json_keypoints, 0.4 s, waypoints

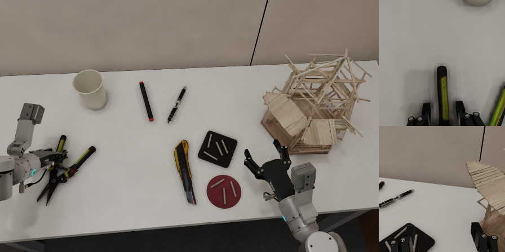R 523 -163 123, 94 33 -10, 33 -94 4, 72. L 555 393 20, 57 -5 -82, -9 -100 0, 34. Camera 181 21 870, 48 0 -88, 1 -100 1
{"right": {"points": [410.4, -202.2, 134.8, 507.6, -119.1, 121.5, 538.6, -206.1, 125.2]}, "left": {"points": [486.3, 399.5, 118.7, 552.4, 366.3, 20.5, 557.1, 420.2, 20.3]}}

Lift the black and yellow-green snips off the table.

{"left": {"points": [487.5, 400.3, 117.0, 555.1, 383.9, 18.8, 556.9, 403.8, 18.7]}}
